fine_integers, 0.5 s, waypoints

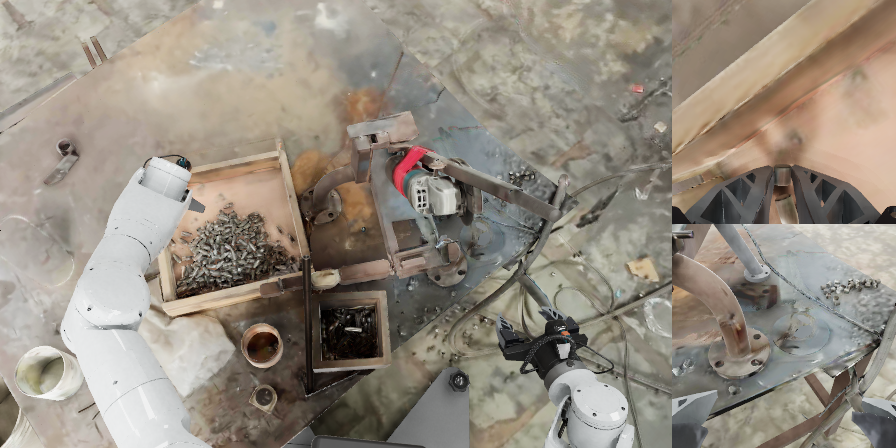R 350 -297 166, 77 25 -59, 28 -96 -4, 79. L 571 443 26, 32 18 -93, -23 -94 -26, 9. Camera 64 46 1267, 37 2 -93, 11 -99 2
35011,-29650,16619,-26433,-3516,-13360,7880,57096,44315,2615,-28563,3977,-4301,900

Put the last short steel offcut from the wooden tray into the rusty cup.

35011,-29650,16619,-26433,-3516,-13360,7880,56462,43937,4567,-28566,3935,-4286,228
